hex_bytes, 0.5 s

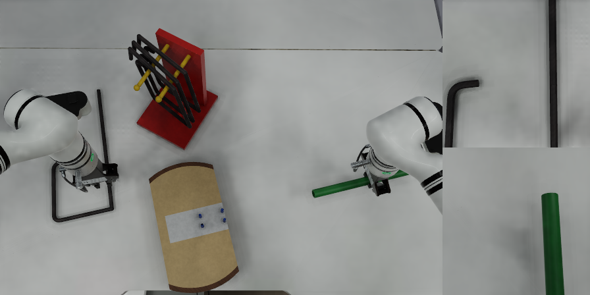R 318 801 224, 21 98 5, 24 0 -97, 18. L -243 813 221, -1 100 0, 98 1 20, 18. Camera 864, 1 94 34, 100 -1 0

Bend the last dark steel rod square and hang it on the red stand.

800800800800800800FFF7E58299307FB7F6804B36
